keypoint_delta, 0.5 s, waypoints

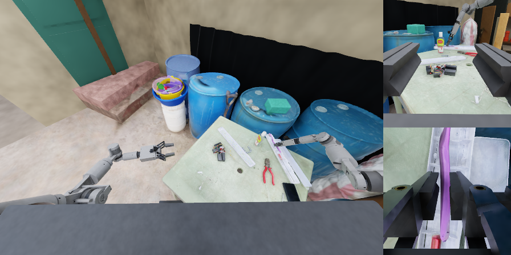R 706 890 546, -8 91 41, 98 0 19, 12. L -126 717 407, 98 0 17, 17 0 -98, 57. Base. Camera 937, 0 77 64, 100 1 0

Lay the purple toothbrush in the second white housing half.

R500522500510499502487499498 L500500500501500496499500504
